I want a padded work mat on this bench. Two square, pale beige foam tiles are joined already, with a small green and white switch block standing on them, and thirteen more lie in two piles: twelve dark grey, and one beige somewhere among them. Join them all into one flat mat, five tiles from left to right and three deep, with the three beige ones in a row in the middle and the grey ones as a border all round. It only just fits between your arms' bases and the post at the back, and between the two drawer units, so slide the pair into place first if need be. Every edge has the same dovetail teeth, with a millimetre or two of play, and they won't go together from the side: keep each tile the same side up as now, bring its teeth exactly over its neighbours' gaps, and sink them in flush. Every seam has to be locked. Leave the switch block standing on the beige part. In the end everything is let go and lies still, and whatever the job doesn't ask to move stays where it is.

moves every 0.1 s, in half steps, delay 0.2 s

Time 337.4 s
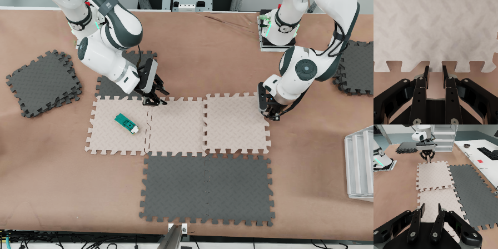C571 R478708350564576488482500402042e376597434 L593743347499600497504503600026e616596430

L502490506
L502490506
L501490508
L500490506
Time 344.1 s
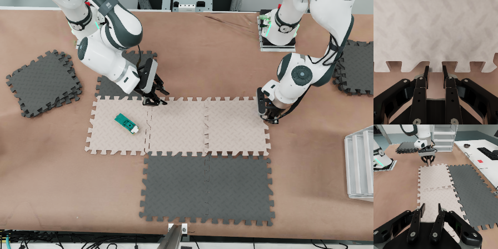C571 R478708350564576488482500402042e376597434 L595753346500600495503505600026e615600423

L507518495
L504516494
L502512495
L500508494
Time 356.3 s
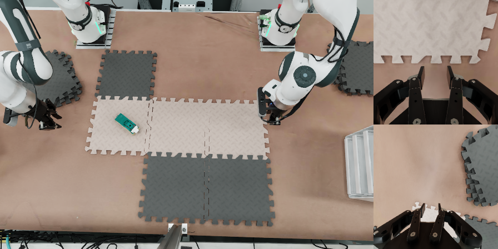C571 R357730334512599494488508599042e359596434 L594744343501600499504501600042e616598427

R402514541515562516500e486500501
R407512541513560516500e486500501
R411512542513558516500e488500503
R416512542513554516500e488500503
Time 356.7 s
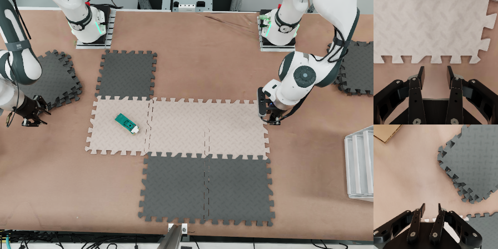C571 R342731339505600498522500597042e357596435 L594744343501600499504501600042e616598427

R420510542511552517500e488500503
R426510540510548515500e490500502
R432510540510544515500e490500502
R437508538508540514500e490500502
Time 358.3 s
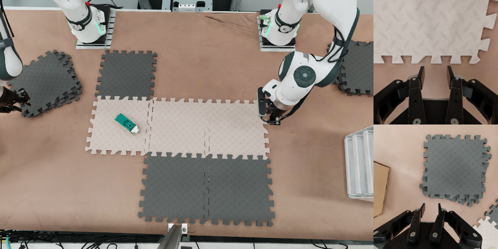C571 R316732353495599509579498562042e354595437 L594744343501600499504501600042e616598427

R493506503502498506500
R497506503
R498506501
R500506500
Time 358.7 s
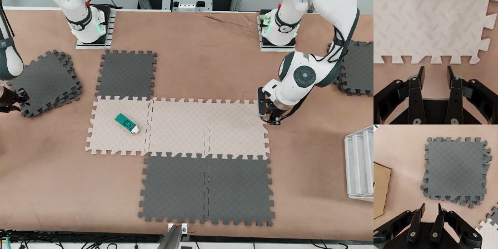C571 R314732354492599510578500562042e354595437 L594744343501600499504501600042e616598427

R501504497
R500504496
R500504496
R499504496
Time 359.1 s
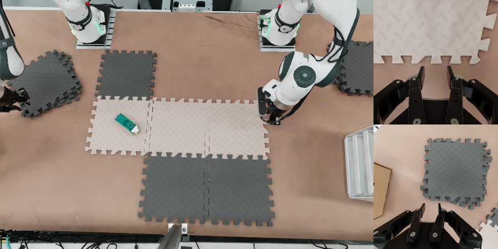C571 R314732354491599511578500563042e354595437 L594744343501600499504501600042e616598427

R499504496
R499504496
R499504496
R499504498
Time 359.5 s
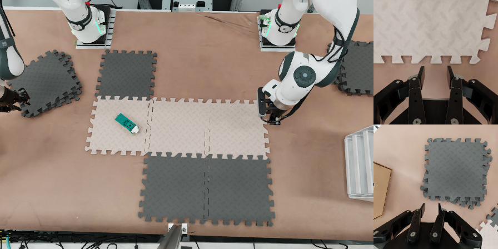C571 R314732354492599511578500563042e353595437 L594744343501600499504501600042e616598427

hold
hold
hold
hold
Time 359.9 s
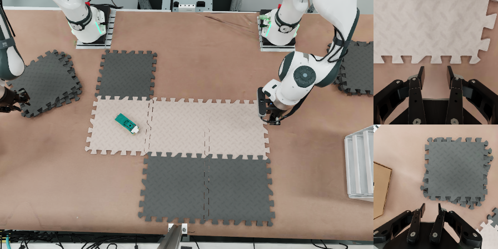C571 R314733354491599510578500563042e353595437 L594744343501600499504501600042e616598427

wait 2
R499518498
R499536498
R500560500
R501578502
R501564502
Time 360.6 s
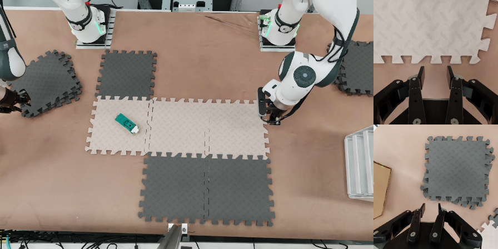C571 R314735354491599510578501563042e353596435 L594744343501600499504501600042e616598427

R501560502
R500548500
R499542498
R501536497
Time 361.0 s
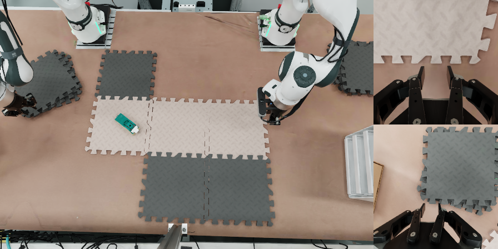C571 R314745354491599511578500563042e352600430 L594744343501600499504501600042e616598427

R501532497
R501524497
R500518496
R500516496
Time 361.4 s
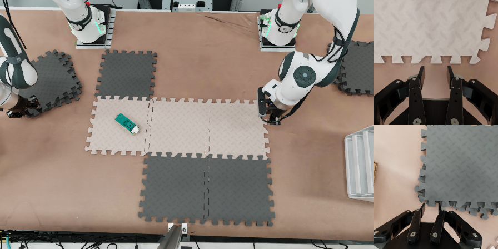C571 R314751355491599511577501563042e351602426 L594744343501600499504501600042e616598427

R500512494
R502512493
R502510493
R500510494
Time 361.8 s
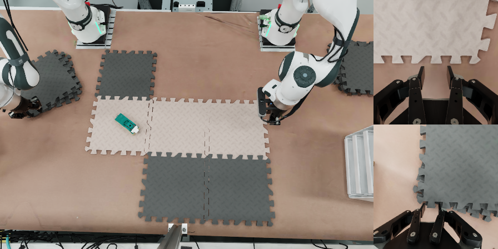C571 R314753355491599511577501563042e351603425 L594744343501600499504501600042e616598427

R500508494
R500508494
R500508494
R500506494
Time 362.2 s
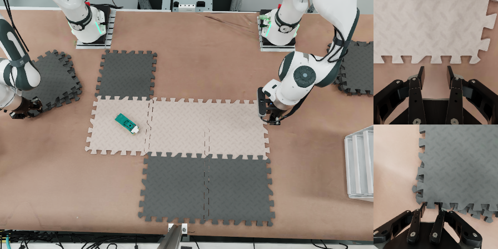C571 R314754355491599511577501563042e350604424 L594744343501600499504501600042e616598427

R499504492
R499502492
R499502492
R500502494
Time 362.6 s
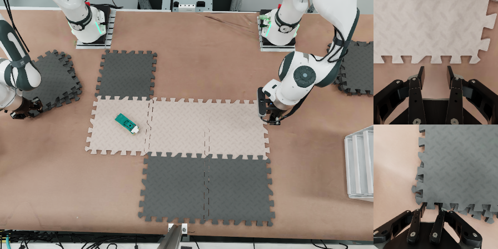C571 R314755355491599511577501563042e350604424 L594744343501600499504501600042e616598427

R502502495
R503502497
R504500499
hold
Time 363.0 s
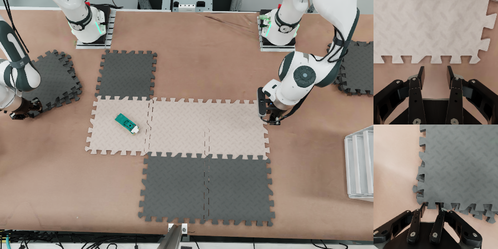C571 R314755354491599510578501563042e350604423 L594744343501600499504501600042e616598427

hold
R501498502502500499460
R501498502502500499460
R501498502502500499460
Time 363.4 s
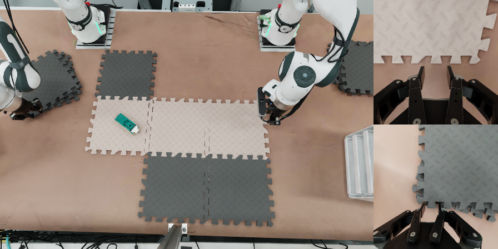C571 R314755354491599510578501562041e350605423 L594744343501600499504501600042e616598427

R501500502500500500473
R501500502500500500474
R501500502500500500474
hold
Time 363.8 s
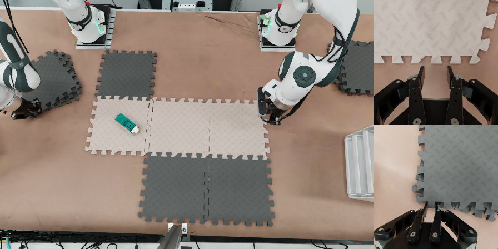C571 R314755354492599510579500562025e350604423 L594744343501600499504501600042e616598427

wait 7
R503476503500498500490
R506454504500496500490
R531448518500480500490
R552444529500466500490
R573454544500454500490
R583464558499448503490
R582472560500444504490
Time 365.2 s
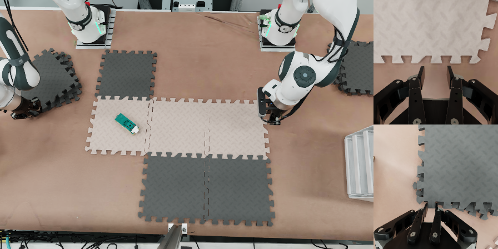C571 R318752354492599510573499568025e352602426 L594744343501600499504501600042e616598427

R576476556498442505490
R572478551495440504490
R568478546495440504490
R564478543495440504490
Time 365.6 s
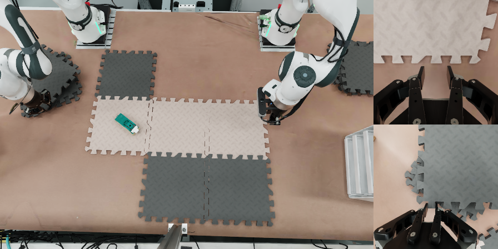C571 R331750361491599509553497585025e356598432 L594744343501600499504501600042e616598427

R563476540495440504490
R563476533495440504490
R560476532493440503490
R559476528493440503490
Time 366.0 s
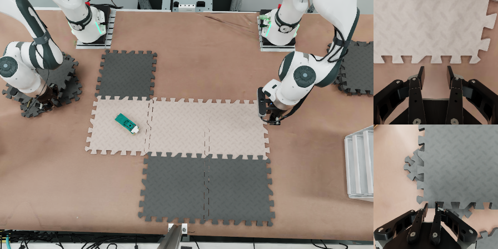C571 R341749366489599506528497596025e358595437 L594744343501600499504501600042e616598427

R556476527493440503490
R552476522495442504490
R552476518495442504490
R549478515493440505490
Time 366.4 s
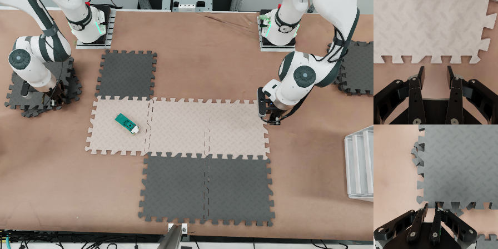C571 R350748369489599502500498600025e360593441 L594744343501600499504501600042e616598427

R547478511493440503490
R544480508493440503490
R542478507494440502490
R539478502494440502490
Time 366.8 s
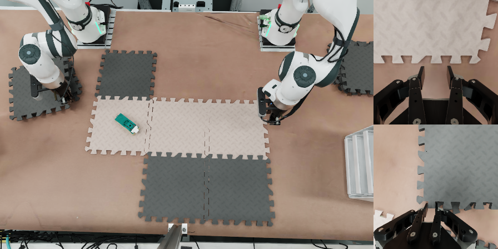C571 R358747370489599499473498596025e362592444 L594744343501600499504501600042e616598427

R538478498494440502490
R536478494493442503490
R536478492493442503490
R532478489494442502490
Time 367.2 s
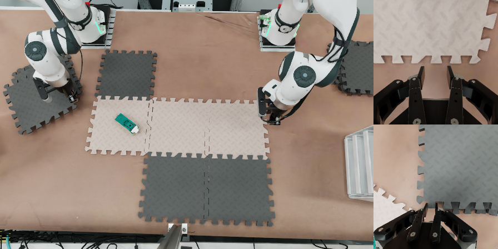C571 R363747370490599496447498585025e363591445 L594744343501600499504501600042e616598427

R529478486494442502490
R526478479494442500490
R524478473494442500490
R523478465494444500490
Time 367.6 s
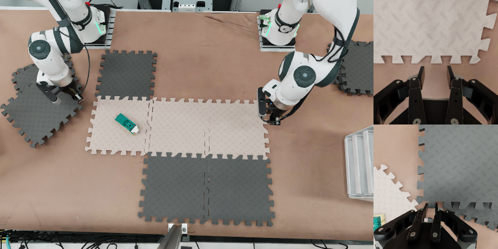C571 R368746368492599493425498566025e364591445 L594744343501600499504501600042e616598427

R521480460494444500490
R518480454495444498490
R518484452495444498490
R514488449496446500490
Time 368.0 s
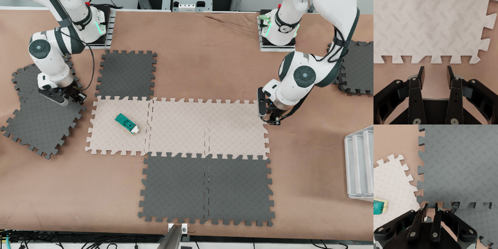C571 R371744365494599490409499542025e364591445 L594744343501600499504501600042e616598427

R514492447497446499490
R514496447497446499490
R513498445499446498490
R511500446500446500490
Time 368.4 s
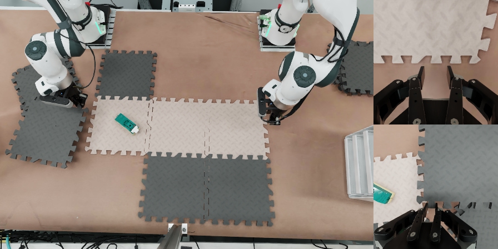C571 R373742359498599487401500516025e364592444 L594744343501600499504501600042e616598427

R510498444500446500490
R509498442500446500490
R511496440499446498490
R508496439499446498490
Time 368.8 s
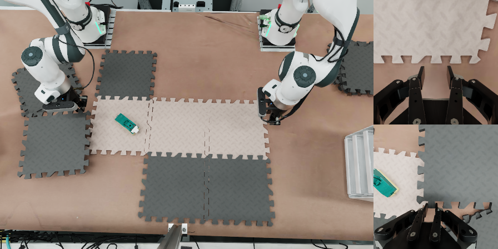C571 R374742352501599488401500488025e363593440 L594744343501600499504501600042e616598427

R507496437499446498490
R505496436499446498490
R504496434499446498490
R503496432499446498490
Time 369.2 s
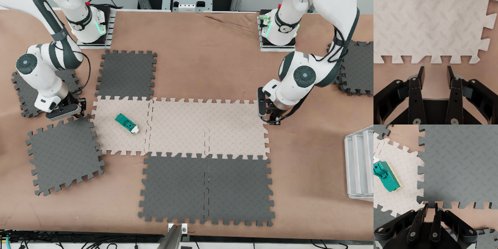C571 R375741345505599489408500461025e361595436 L594744343501600499504501600042e616598427

R502496430499446498490
R501496426499446498490
R498496423499446498490
R494498421499446498490
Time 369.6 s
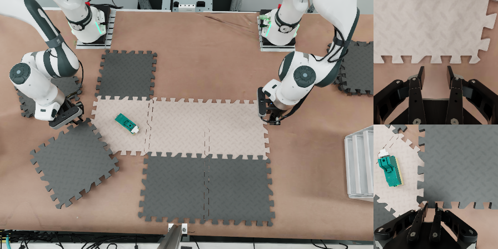C571 R375740337508599491422500437025e358598431 L594744343501600499504501600042e616598427

R491498418497446499490
R488498415498444501490
R483498414498444501490
R482498412499444503490
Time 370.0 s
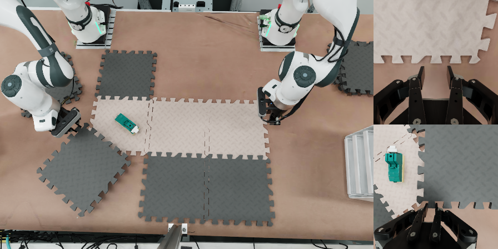C571 R375739328512599494442502419025e355602426 L594744343501600499504501600042e616598427

R484498410499444503490
R486500404498444505490
R491500400498444507490
R504502402501452513490
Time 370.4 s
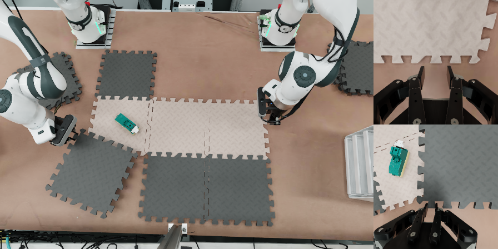C571 R373739318514599498466502406025e351608419 L594744343501600499504501600042e616598427

R514502406501462514490
R519504417501472514490
R522508431500482517490
R516512442500490517490
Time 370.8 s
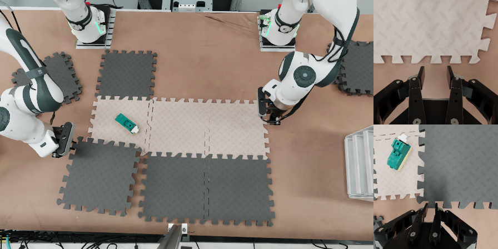C571 R375738308511599502488503401025e350615412 L594744343501600499504501600042e616598427

R507514452498496518490
R501514459498500518490
R494512464498502516490
R488512470497502514490
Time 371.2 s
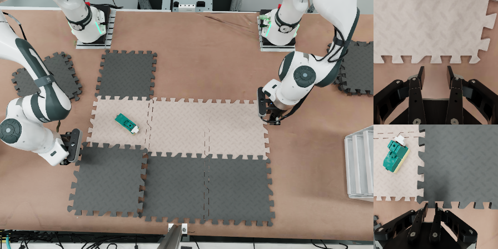C571 R381740302507600504495505400025e353621407 L594744343501600499504501600042e616598427

R483514474496502512490
R480518478498502512490
R479520480498502512490
R481514480496502510490
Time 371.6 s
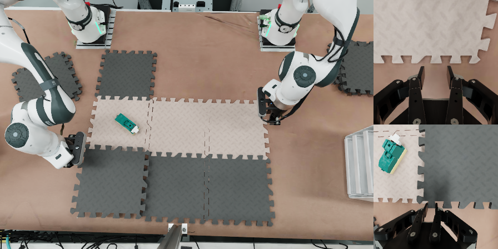C571 R382742300505600505495505400025e355624404 L594744343501600499504501600042e616598427

R483510479496502510490
R484504481496502510490
R483500479496502510490
R483498479496502510490
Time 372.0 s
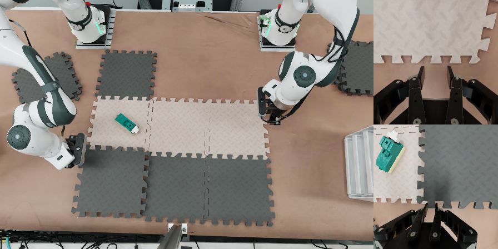C571 R382744300505600506495506400025e355626404 L594744343501600499504501600042e616598427

R483500479496502510490
R487500484497502508490
R492502490498502505490
R494502496
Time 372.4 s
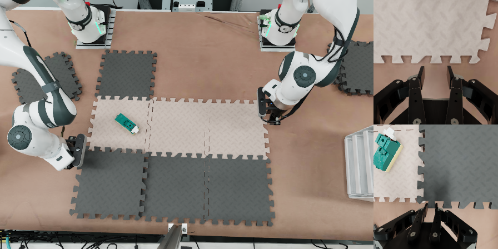C571 R381743299503600504495504400025e355626403 L594744343501600499504501600042e616598427

hold
hold
hold
hold
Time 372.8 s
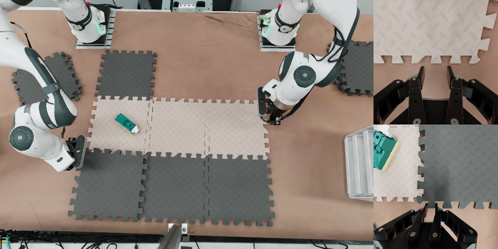C571 R380744298501600503494503400025e355627403 L594744343501600499504501600042e616598427

hold
R501494502
R501490502
R501486502
R501480502
R501482502
R502484499497500499490
R503490501
R503494501
R503500501
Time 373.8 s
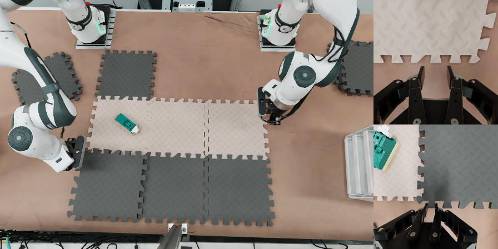C571 R379743297500600504494504400025e356627403 L594744343501600499504501600042e616598427

R503504501
R501508502
R501510502
R499514503
R497516503499498498490
R497518503
R497518503
R497518503
R495518504499496498490
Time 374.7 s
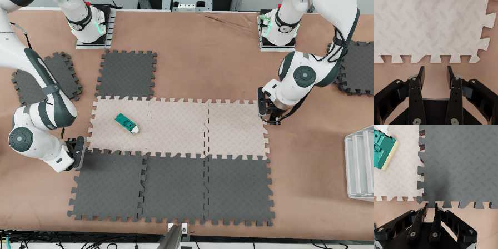C571 R379744298500600504493504400025e355627402 L594744343501600499504501600042e616598427

R495518504
R493518505
R495518504499494498490
R493518505499494498490
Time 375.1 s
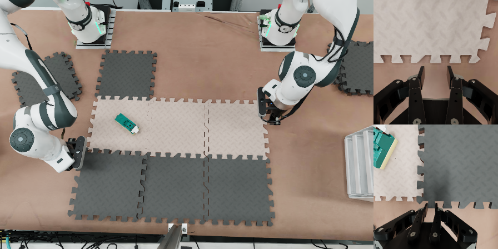C571 R379746298500600504493504400025e355628402 L594744343501600499504501600042e616598427

R493518505499492498490
R493518505499492498490
R493518505499492498490
R493518505499492498490
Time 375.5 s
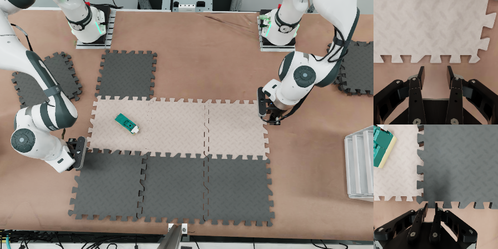C571 R378748298500600505494505400025e355629402 L594744343501600499504501600042e616598427

R497516503499494496490
R499516503499494496490
R502514499
R504514499499496498490
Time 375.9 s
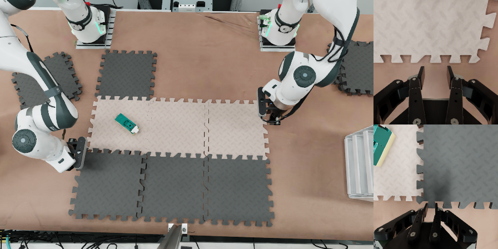C571 R377749298499600505494505400025e355629401 L594744343501600499504501600042e616598427

R504514499
R506514498501498497490
R507516497
R509516494
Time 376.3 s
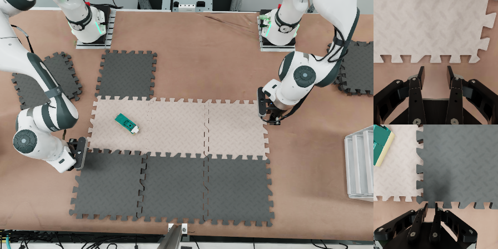C571 R377750298500600505494505400025e355630401 L594744343501600499504501600042e616598427

R511514496501500497490
R511512496
R511512496502502499490
R511512496
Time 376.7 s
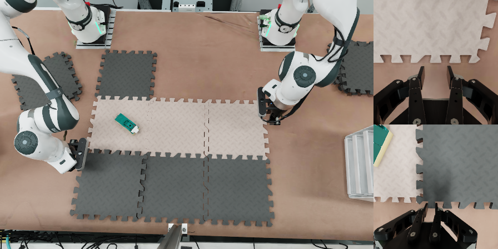C571 R378752298500600505494505400025e355631400 L594744343501600499504501600042e616598427

R506510498
R502508499500500500490
R498508501499498503490
R496506501
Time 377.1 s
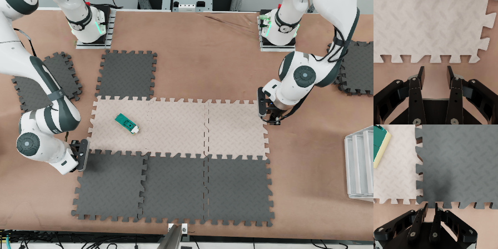C571 R379753298500600506493506400025e355633400 L594744343501600499504501600042e616598427

R497506503
R499506503
R499506503
R501506502
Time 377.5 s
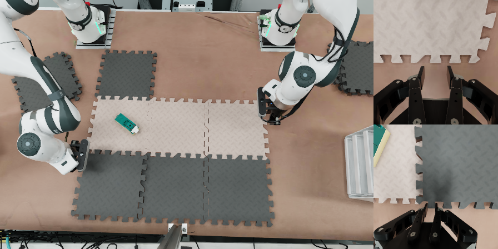C571 R378753298499600506493506400025e356633400 L594744343501600499504501600042e616598427

R501506502
R501504504
R501504504
R501504504
R501502504
R501502504
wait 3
